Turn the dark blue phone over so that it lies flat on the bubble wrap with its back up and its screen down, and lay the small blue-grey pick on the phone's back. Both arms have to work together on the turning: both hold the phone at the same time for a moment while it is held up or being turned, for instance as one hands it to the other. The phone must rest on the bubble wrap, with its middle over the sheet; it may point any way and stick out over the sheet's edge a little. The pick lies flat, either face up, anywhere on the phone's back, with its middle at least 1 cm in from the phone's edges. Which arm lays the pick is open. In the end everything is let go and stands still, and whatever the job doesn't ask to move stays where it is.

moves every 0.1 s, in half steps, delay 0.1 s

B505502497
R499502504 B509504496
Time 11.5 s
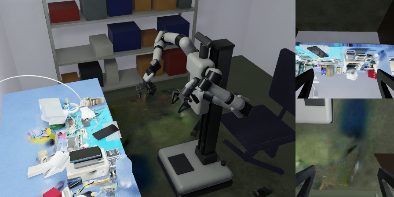C534 R498792695497600500406497466089e532706765 L540746597447583482533501406089e636739587

R499502504 B513506496
B516508495
B517509495
B518509495
B518509495
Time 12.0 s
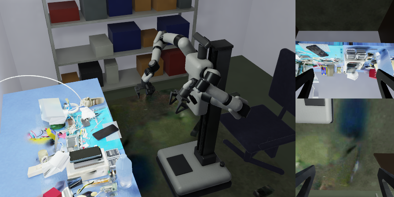C534 R494792693497600500405497468089e529706763 L536746594447583483532501405089e631739584

B518509495
B517509495
B517509495
B517509495
B517509495
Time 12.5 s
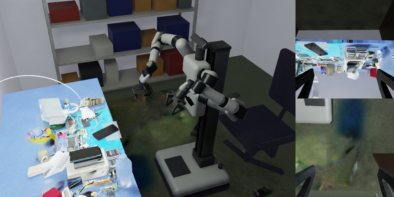C534 R491792691497600500405497469089e526706760 L531746591446583483531501405089e626739579

B517509495
B517509495
B517509495
B517509495
B517509495
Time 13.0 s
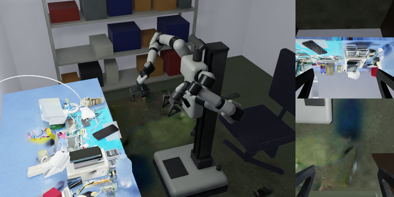C534 R486792688497600500405497470089e523706757 L525746588446583484530501404089e620739575

B517509495
B518509495
B518509495
B518509495
B517509495
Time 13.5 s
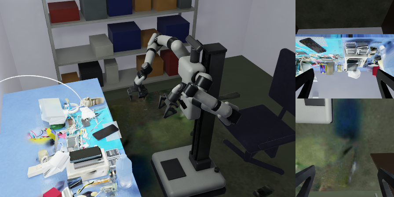C534 R482792685497600500404497471089e520706753 L520746584446583485528501404089e615739570

B517509495
B517509495
B517509495
B517509495
B517509495
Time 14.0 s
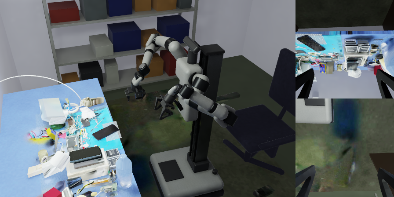C534 R478792682497600500404497472089e516706750 L514746581446583486527501404089e609739566

B517509495
B517509495
B517510495
B517510495
B517510495
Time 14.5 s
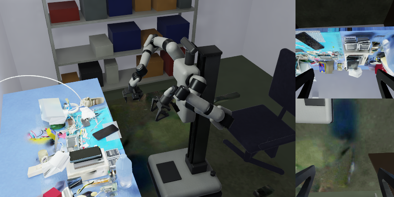C534 R474792680497600500404497474089e513706747 L508746578446583486526501403089e603739561

B518509495
B518509495
B518509495
B517509495
B517509495
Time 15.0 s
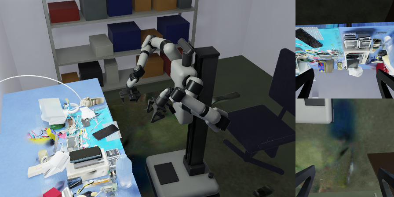C534 R469792677497600500403497475089e509706744 L503746575445583487524501403089e597739557

B517509495
B517509495
B517509495
B517509495
B517509495
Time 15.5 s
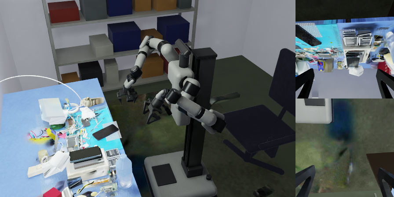C534 R465792674497600500403497476089e506706740 L497746572445583488523501403089e591739552

B517509495
B517509495
B517509495
B517509495
B513507497
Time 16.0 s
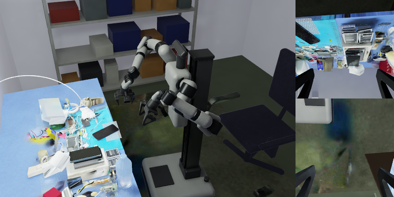C534 R460792672497600500403497478089e502706737 L491746569445583489522501402089e585739548

B508505498
B504503499
hold
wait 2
R493492484500504500500 L502504500507496495500
R488484471500510500500 L502508500516492491500
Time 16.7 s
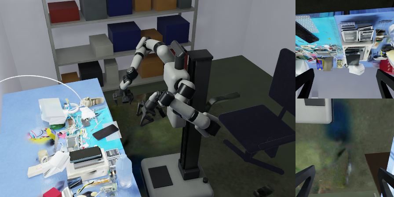C534 R458792671497600500402498478089e500706735 L489746568445583489522501402089e582739546

R477476448500514500500 L502512500526488485500
R467474435500516502500 L504514501532486483500
R478482450498510502500e460504460 L502510500521490488500
R482488449498510500500e460502457 L502508500521490488500
R469486446502514502500 L504510501526488483500
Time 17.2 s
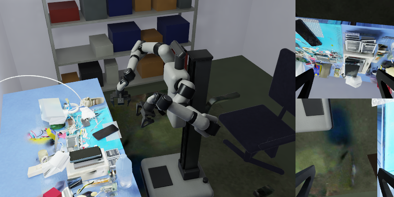C534 R454788660499600501400499491089e489711726 L489747569455589502531518407089e581739546

R477490448500510502500 L502508498521490486500e491512496
R480490442498510500500 L502510500521492488500e493514496
R472494441500516500500 L502498502525488489500
R477494448498510500500 L502496500520490492500
R484496441496508499500 L501504496521488488500
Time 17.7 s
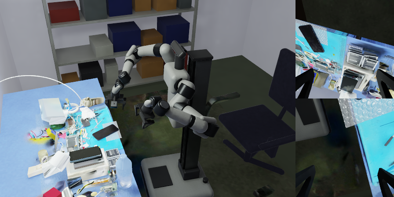C534 R447786648497600501400497501089e481714716 L490749569465592516541531414089e580739545

R476498442500516498500 L502508500528486484500
R478496450500512500500e475508445 L502508498521490486500
R485498446498510500500 L504508501523490487500
R473496445500516502500 L503506503530488484500
R469498436500520502500 L502510498535484481500
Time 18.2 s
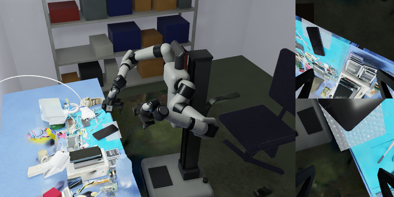C534 R443786636500600501401500512089e475717703 L490749569472591532553542426089e580740545

R477496436500518502500 L502510500533484481500
R477496444500518502500 L504510501533484479500
R480498451500518502500 L504508501533484479500
R483500457500518500500 L504510501535484479500
R486502460500516500500 L503510503535486481500
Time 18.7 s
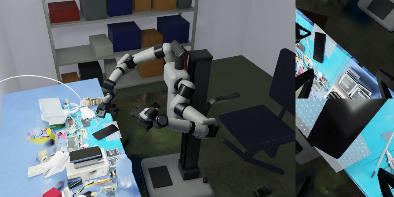C534 R437787623499600500404499530089e472717687 L491750569481582554569551448089e581740545

R487502464500518500500 L502510500535484481500
R489504467498518500500 L502504498535484481500
R494508472500518498500 L503504497535482481500
R497510477500518498500e503490460 L500504498535482481500
R497506475500518498500e505474460 L500504498534482483500
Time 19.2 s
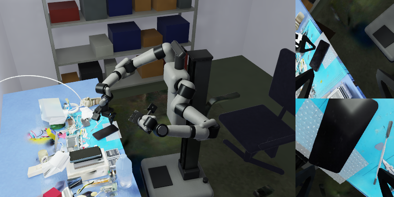C534 R434788615501600499412501547089e472718675 L491752570487564576584548474089e583743546

R488500479502518502500 L500504498534482483500e509532514
R491500477500516502500 L501504496536482483500e511536517
R496506481500516500500 L500498500534484485500
R495504485502518500500e516458454 L500492500532484484500
R491498484502518502500 L500500502534484483500
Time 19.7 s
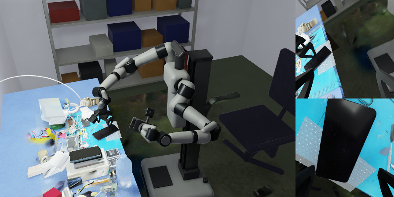C534 R432790612501600500421500561089e474713667 L491752570484542589593537500089e585749549

R492496482500516502500 L500506500537482481500e513540525
R496502483500516502500 L500508500537482481500e514544530
R497506487502518502500e522482454 L498500498532482484500
R495502485502518502500 L499496496530482484500
R496500481500512502500 L498500500532484484500
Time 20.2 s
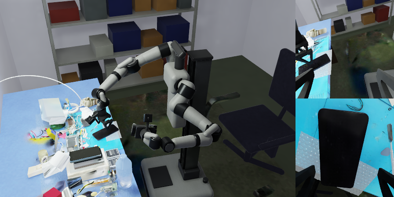C534 R430791610501600500431501573089e477708658 L492754570477520595596520519089e588754553

R498504483500508500500 L500506498532484484500e514536532
R498506491 L500506500523488489500e508538530
R501510494 L498500498516490493500
R504510493e523500462 L497498497514490493500
R502508492e528498457 L496500499511492494500
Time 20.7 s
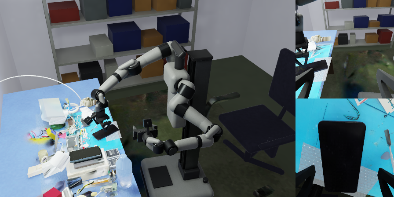C534 R429792607500600499436500577089e480708652 L492754570469503595595503531089e591759558

R500500492 L498500498507494497500
R506496489 Le499514512
R505498497 Le498514510
hold
hold
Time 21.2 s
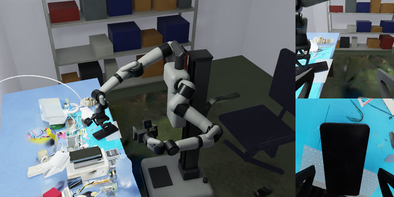C534 R429793606500600499436500577089e483708647 L492754569466500594594499534089e591761560

hold
R504508501
R504516499
R507522495
R507524495
R505524495e515512479
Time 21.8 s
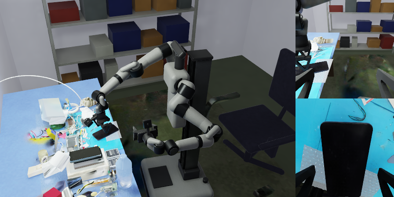C534 R430795606501600499436501577089e483709647 L492754570466500594594500534089e591761560

R503522497e518512475
R504512491
R505510489
R503514495
R503516497
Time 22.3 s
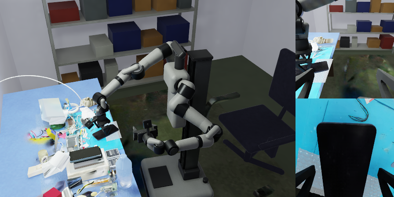C534 R430798606500600501435499576089e485711644 L492754570466500594594500534089e591761560

R503516497
R501516496
R501516496
R501510494
R502504492
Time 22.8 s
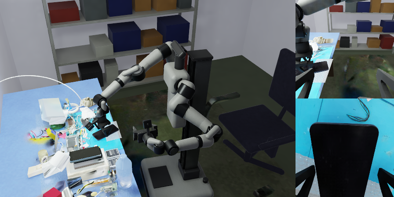C534 R430801607500600501435499576089e486713643 L492754570466500594594500534089e591761560

R504502493
R503502495
R501502496
R501502496
hold
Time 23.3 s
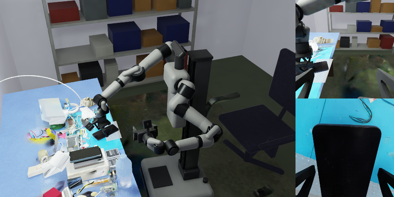C534 R430801606500600501435499576089e486713642 L492754570466500594594500534089e591761560

R501502496
hold
hold
hold
hold
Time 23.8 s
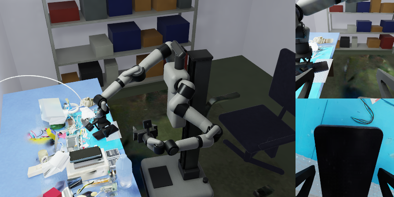C534 R430802606500600500435500576089e486713642 L492754570466500594594500534089e591761560

hold
R500500500500502500471
R502500500500500500472
R502500500500500500484
R500502500500500500488
R497502503502500500488
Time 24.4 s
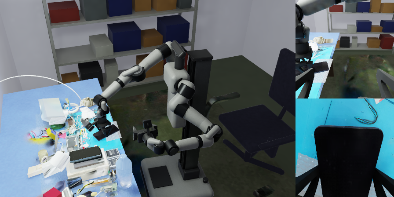C534 R431801605501600499436501576074e486713642 L492754570466500594594500534089e591761560

R497502505502500500488
R502484500e490488518
R502466500
R501440506491496502490
R493422515486492509490
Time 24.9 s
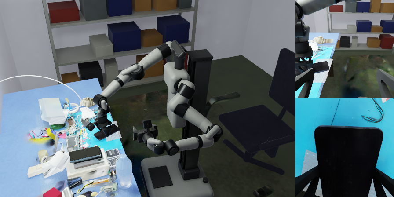C534 R433799603502600497434503575074e484710647 L492754570466500594594500534089e591761560

R489420524477488511490e488402592 L478508516e486510497
R482420527470486514490e501404590 L456516531e474510488
R489432522471486512490 L444516541
R495448515475486511490 L442512539
R495458513479486510490 L444514539
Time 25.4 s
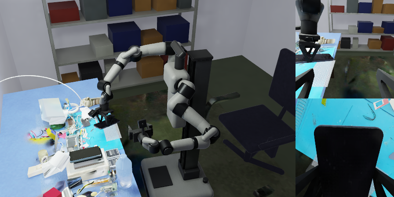C534 R434782606496596474424514564074e481690669 L482758577466499594594498534089e586762557

R499464514478486507490 L444514541
R497464516477488509490e505480571 L444514543
R497468516477488509490e504486566 L446510541
R498466510474486509490 L446508541
R502468509472484508490 L445510543
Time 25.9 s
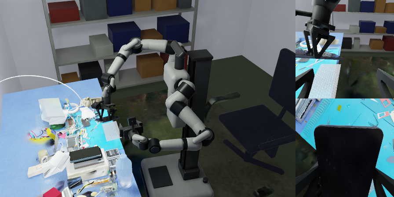C534 R436776609495590457417521552074e483685683 L470762587466499594594498534089e577760551

R500472510480488508490 L458508532
R499476514477488509490 L459504528
R502472511471482512490 L454506533
R505472513467478511490 L453508535e452494487
R502476517467480511490 L455500527e456500495
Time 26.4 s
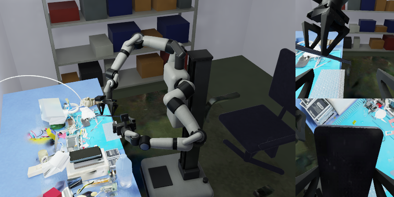C534 R438769610497576436410525534074e486683696 L460766598468500595595498532089e567758547

R505480515467480509490 L462498524
R510486512467480509490 L466500523
R506486511467480509490 L471502520
R508488512467478509490 L474502517
R508490512467478509490e496542538 L479502514
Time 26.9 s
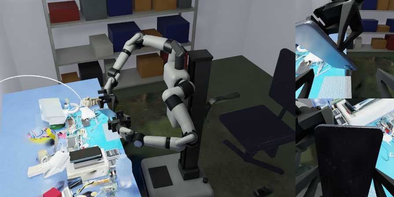C534 R439763612504553416403524511074e488687707 L453766606468500595595500532089e559760548

R506492511467480509490e493546533 L481504512
R502490511467480511490 L483504511
R505486507466478513490 L483502511
R498484510466480513490 L486502509
R502490511467480511490 L486504509
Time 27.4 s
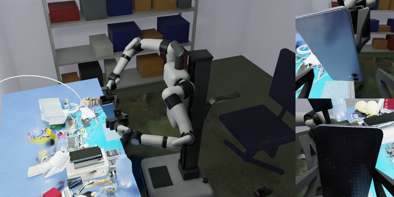C534 R443761614519524405402515484074e485699713 L449766610467500595595500533089e555762549

R504492509471482510490 L486504509
R507496508476484509490 L488504508
R505496505480484508490 L489502506
R502492502484488507490 L491504504
R506492501486490507490 L491504504
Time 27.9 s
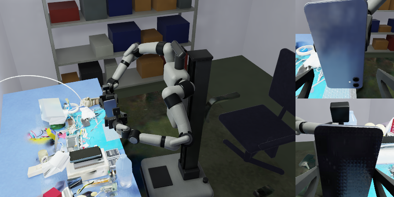C534 R444760617528506404404506472074e483708714 L447766613467500595595500533089e553763550

R508492500486488507490 L490504506
R502494500490492506490 L491504502
R500498498497496503490 L494504499
R498496498 L495506495
R499494496 L497504495
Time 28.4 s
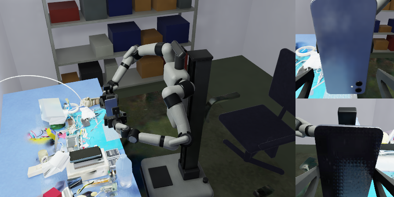C534 R445759617532500405405501468074e482712714 L446766614467500594594500533089e552764551

R499496496 L497504495
R498494498 L497504495
R498496498 L497504497
L498504498
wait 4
L499502506
L495504511
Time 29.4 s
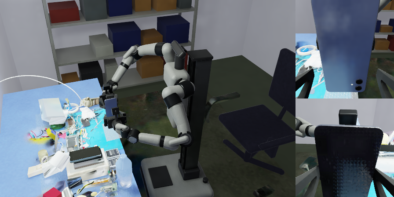C534 R445758617533500406406500467074e482712714 L446767614466500594594500534089e552764551

L495504513
L494500511
L494500509
L494500511
L494500511
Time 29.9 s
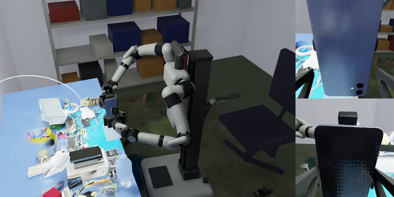C534 R445758617533500406406500467074e482712714 L445768617466500594594500534089e551765552

L495498511
L497498505
hold
hold
hold
L500498502500502500472
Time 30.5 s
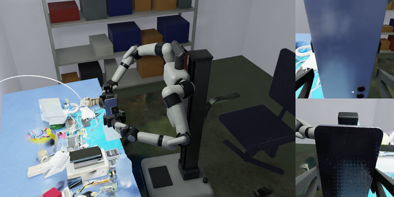C534 R445758617533500406406500467074e482712714 L445768618466500594594500534089e550765553

L500498500500502500472
L500500500500500500484
L500500500500500500488
L500500500500500500488
L500500500500500500488
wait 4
R502500500500500500517
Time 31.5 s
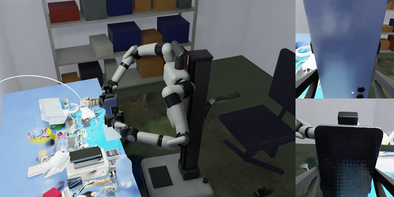C534 R444758617533500406406500467074e482712714 L444768618467500594594500533074e550765553

R502500500500500500517
R500502502500500500513
R500504502
hold
hold
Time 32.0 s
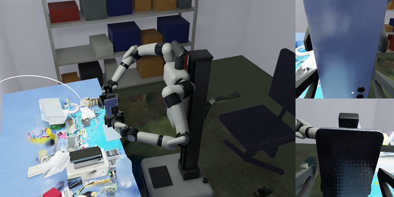C534 R445758617533500406406500467089e482712714 L444768618467501594594499533074e550765552

hold
R491502525 L503502484492500498490
R482500547 L507506469483500494490
R471502569505500505500 L501524466473500490490
R464504580510500508500 L496528479471502492490
R470502569510498510500 L495528487475502494490
R471500565515494514500 L495530493475502492490
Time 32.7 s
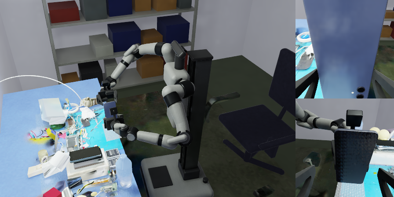C534 R440759631536506407407498463089e484710717 L444773612467519592594500534074e549759548

R471502569519492516500 L495536495472502490490
R469498567519494518500 L495532497474502490490
R469504567520494519500 L493526494473500492490
R471510567522490519500 L493528494469500491490
R471506557517492516500e501502506 L493524494473500494490
